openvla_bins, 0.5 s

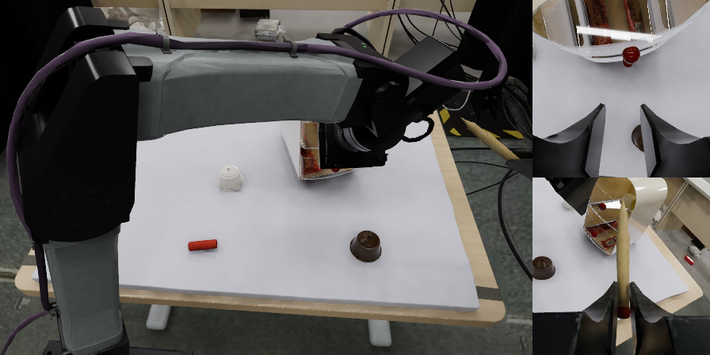R 337 -24 495, -82 -42 39, 52 -83 21, 11. L 117 -33 580, 0 -7 100, 100 -5 0, 36. Camera 557, -3 -66 -75

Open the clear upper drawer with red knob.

128 128 128 128 128 128 0 140 121 127 127 116 114 104
